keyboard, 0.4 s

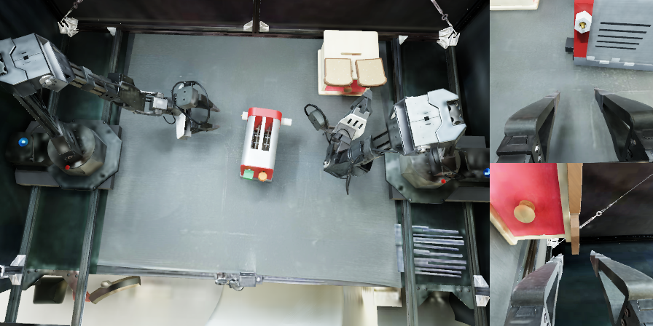R 319 918 430, 42 2 91, 3 -100 1, 32. L -87 980 395, 88 48 0, 0 -1 -100, 41. Camera 1035, -1 97 26, 100 1 0

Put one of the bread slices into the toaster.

R> d4 w7 x1
